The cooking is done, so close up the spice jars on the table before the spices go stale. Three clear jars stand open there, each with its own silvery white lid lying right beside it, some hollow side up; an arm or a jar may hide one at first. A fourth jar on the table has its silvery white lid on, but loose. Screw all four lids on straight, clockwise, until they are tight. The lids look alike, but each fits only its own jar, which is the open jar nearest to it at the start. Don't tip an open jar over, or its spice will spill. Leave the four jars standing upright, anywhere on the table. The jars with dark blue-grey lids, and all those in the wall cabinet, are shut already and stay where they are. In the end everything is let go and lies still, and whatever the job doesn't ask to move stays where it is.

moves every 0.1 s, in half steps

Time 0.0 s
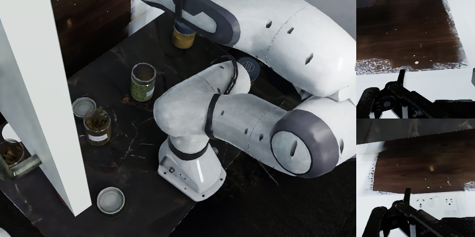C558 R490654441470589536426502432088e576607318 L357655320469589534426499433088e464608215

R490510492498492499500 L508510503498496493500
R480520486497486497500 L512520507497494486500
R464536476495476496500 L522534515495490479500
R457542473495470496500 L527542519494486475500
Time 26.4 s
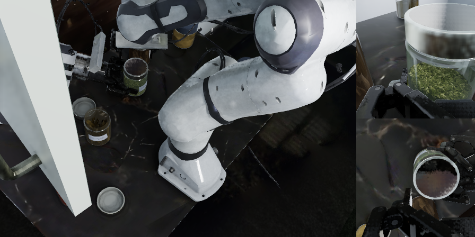C558 R498712430500600500400500491088e566587353 L503742429596530500500500400081e426642341

R485518507 L486498508
R486516508 L487498506
R489514507 L488502504
R489512507 L490504503
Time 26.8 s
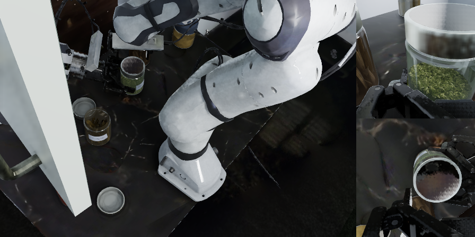C558 R496715431500600500400500491088e562585357 L501742431595530500500500400081e425643342

R490512505 L492502505
R492510504 L492500504
R494508504 L495502502
R492508504 L495502502
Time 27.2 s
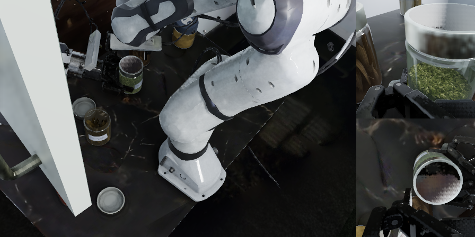C558 R494716432500600500400500491088e560584359 L500743432596530500500500400081e425644342

R495506502 L496502500
R497504501 L496502499
L499502497
L499502497
L499502497
L499502497
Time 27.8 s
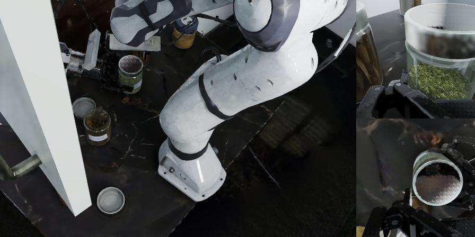C558 R494717432500600499400500491088e558584360 L499743432596529500499500400081e425645342

hold
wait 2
R501518503
R503530503
R503532503
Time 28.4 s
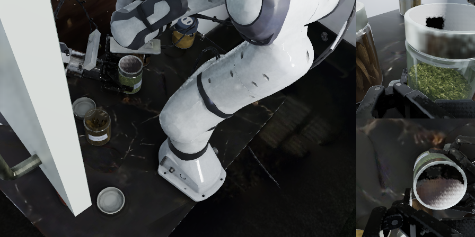C558 R494721432500600499400500491088e555583363 L499743432596530499499500400081e425645342

R501522503
R500514500
R500516500
R498516499
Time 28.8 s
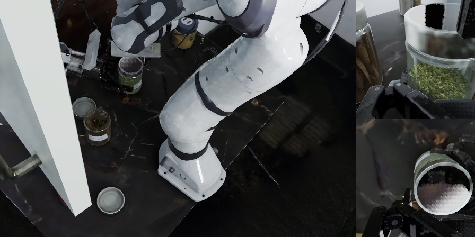C558 R495724433500600500400500491088e552582365 L499743432596530499499500400081e425645342

R498514499
R498512499
R498510499
R498508499
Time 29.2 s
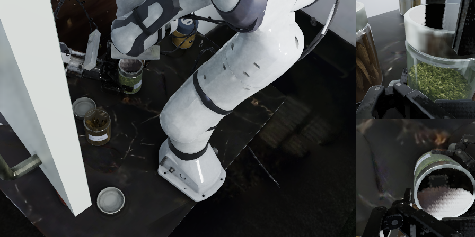C558 R495727433500600500400500491088e550582368 L499743432596530499499500400081e425645342

hold
hold
hold
R498498499500500500460
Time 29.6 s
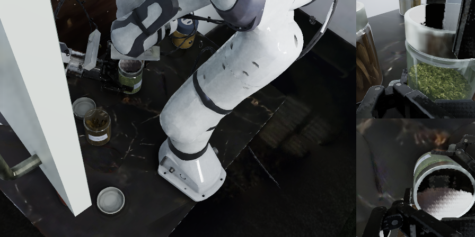C558 R495727433500600500400500491086e549582368 L499743432596530499499500400081e425645342

R500498500500500500460
R500498500500500500460
R498500499500500500460
R498500499500500500460
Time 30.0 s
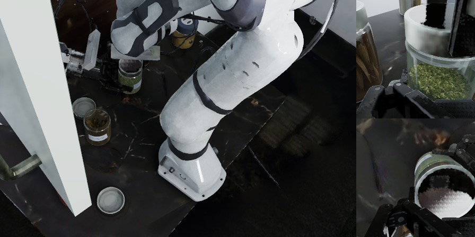C558 R495727433500600499400500491077e549582368 L499743432595530499499500400081e425645342

R498500499500500500460
R498500499500538500490
R498502499500578500490
R498506499501588498490
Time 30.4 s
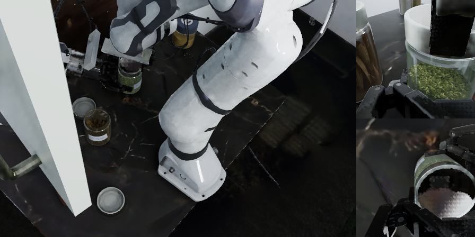C558 R495727433500600499404500529077e548582367 L499743432595530499499500400081e425645342

R498508499503588499490
R496506499503590499490
R496500499501590498490
R496498499500588500490
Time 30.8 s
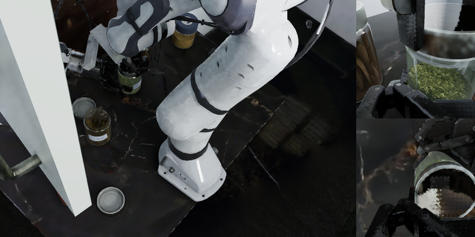C558 R495728432500600499437500578077e545581366 L499743432595530499499500400081e425645342

R500500500500500500490
R500500500500500500490
R502500501499522502490
R498500499501512498490
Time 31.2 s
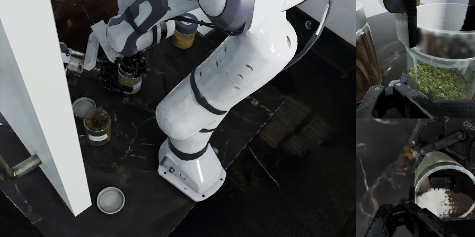C558 R495728432499600499451501587077e545581366 L499743432595530499499500400081e425644342

hold
hold
R498498499500514500490
R498498499500528500490
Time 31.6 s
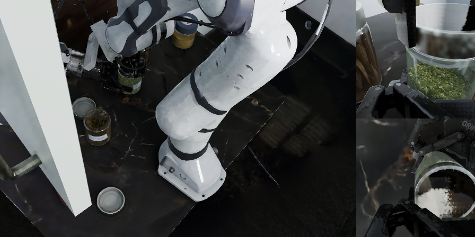C558 R495728432500600499456501590078e545581366 L499743432595530499498500400081e425644342

R499498502500522500490
R501498503500508500490
R501500503
R499498502
R499498502
R499498502
R499498502
R499498502
